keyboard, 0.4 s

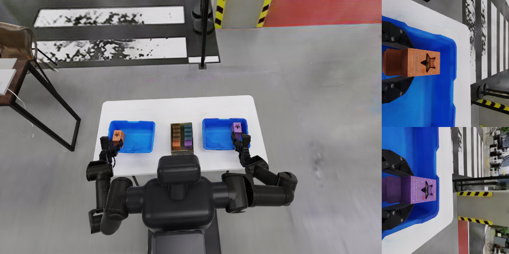R 334 1313 645, 0 41 91, 100 0 0, 50. L -489 1316 583, -1 60 80, 100 0 1, 50. Camera 1397, 1 89 47, 100 -1 0

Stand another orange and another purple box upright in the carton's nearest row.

R> a35 r47 s9 k5 q2 l10 x4 L> d41 r40 w4 e5 j7 x5
